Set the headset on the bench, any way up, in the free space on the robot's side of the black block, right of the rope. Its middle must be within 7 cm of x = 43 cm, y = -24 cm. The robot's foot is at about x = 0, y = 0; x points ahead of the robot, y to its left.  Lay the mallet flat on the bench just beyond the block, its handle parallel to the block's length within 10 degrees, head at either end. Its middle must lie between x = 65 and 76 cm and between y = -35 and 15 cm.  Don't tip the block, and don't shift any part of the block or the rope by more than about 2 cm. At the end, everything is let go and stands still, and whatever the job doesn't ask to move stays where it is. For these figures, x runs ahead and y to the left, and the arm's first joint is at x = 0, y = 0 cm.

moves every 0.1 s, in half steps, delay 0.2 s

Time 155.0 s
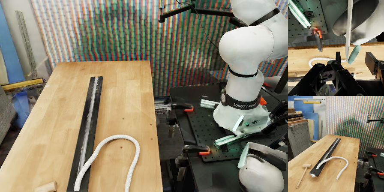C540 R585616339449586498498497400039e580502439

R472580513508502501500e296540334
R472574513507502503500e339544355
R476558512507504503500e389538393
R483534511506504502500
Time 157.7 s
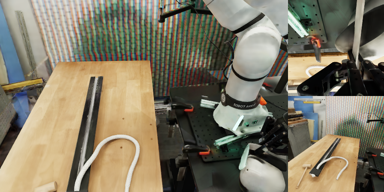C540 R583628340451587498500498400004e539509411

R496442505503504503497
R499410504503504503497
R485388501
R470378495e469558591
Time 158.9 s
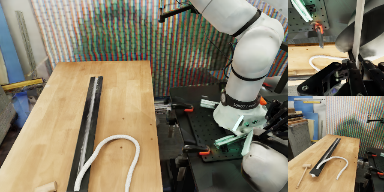C540 R581613341450587499499499400004e534517422

R497488497
R499496497
hold
hold
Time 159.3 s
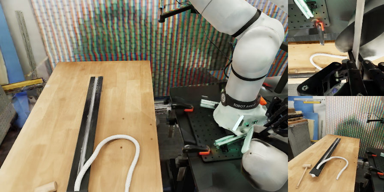C540 R580610341451587501498500400004e534517424

hold
R498502499e503494497
R494502498499504502497e508492501
R485500494499506502497e516488508
R474500490499510502497e527482519
R463498486497516503497e541476528
R452496480495518502497e554470533
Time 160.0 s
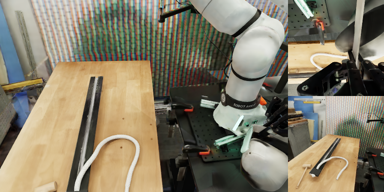C540 R579610341451587502497500400004e535517425

R444494474495520502497e567462538
R433494472494522504497e577458538
R421494472494524504497e590452534
R409496474493526506497e598448529
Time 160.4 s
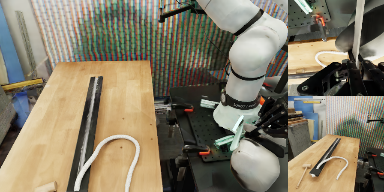C540 R572608340451587506486499401004e541515431

R398496476493528508497e607446522
R387496482494530510497e613444513
R377496491494532510497e619444503
R367496500496532511497e622444489
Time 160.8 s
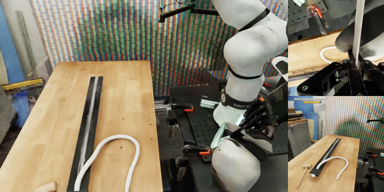C540 R559607339452587511471497404004e553510438

R359498510498532510497e621444476
R354498523498534510497e618446461
R352502535500534511497e611448446
R350504550502534511497e602450434
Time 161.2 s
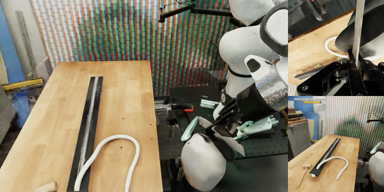C540 R543606341452586518456494410004e568505441

R349508564503532510497e592452422
R351510580503532508497e579456412
R354514596504532506497e564460405
R360518609506532507497e547464400
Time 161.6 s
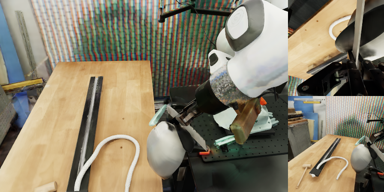C540 R522605349454584528439492421004e584499436

R367522623507532505497e529468396
R378526633506530502497e512470395
R390530642504530500497e497474400
R402534651504528500497e482480407
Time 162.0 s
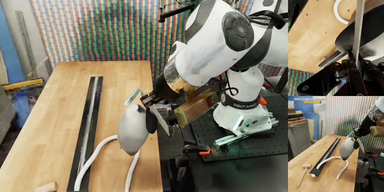C540 R502606366459583538425493434004e595494425

R417538656504528500497e468484417
R430542661503526497497e458486426
R445544661501524496497e449490438
R456546661500524496497e442494450
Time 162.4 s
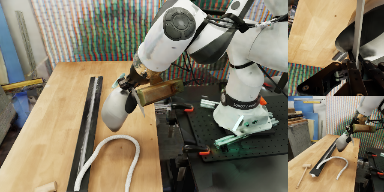C540 R487610393469583547413495451004e595491411

R468546657500522496497e438496461
R480546653497520497497e437500474
R492548645497518497497e438502483
R499548637494518498497e441504492
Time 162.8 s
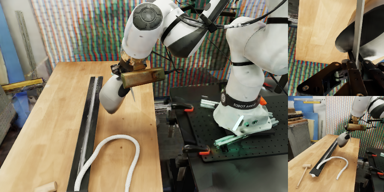C540 R482614416478583551407498463004e590490405

R508546625494516498497e442504499
R512544614494514498497e446506507
R515542600494512498497e453506512
R516538587494510500497e458506514
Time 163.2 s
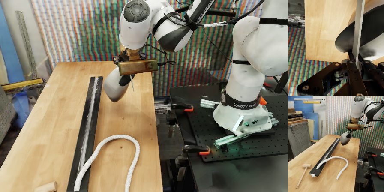C540 R483620441487585552403500476004e582490403

R515534572496508500497e465506514
R514530559495504502497e471506515
R510526542495502502497e476504512
R505522526e484504509
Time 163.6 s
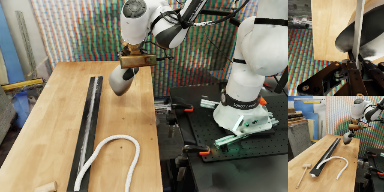C540 R487624455493586551401501484004e577491404

R500516511e489502506
R497512501
R497510497
R499510497
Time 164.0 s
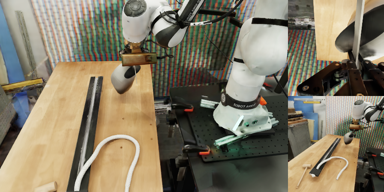C540 R488626459494586550401502486004e575492405

R499510497
R503510499
R504508500
R505506498
